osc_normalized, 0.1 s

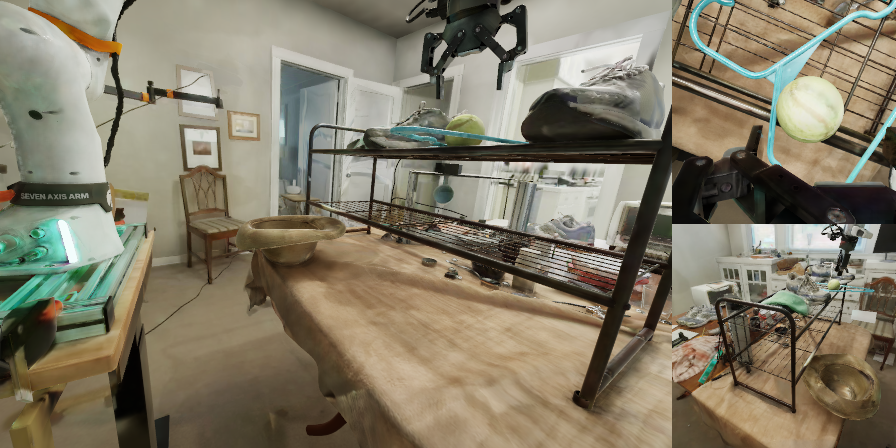R 612 -341 400, 19 4 -98, 41 -91 4, 89. Camera 190 -673 275, 47 86 -21, 88 -47 5

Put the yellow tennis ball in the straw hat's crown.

[0.010, 0.005, -0.043, 0.000, 0.000, 0.000, -1.00]
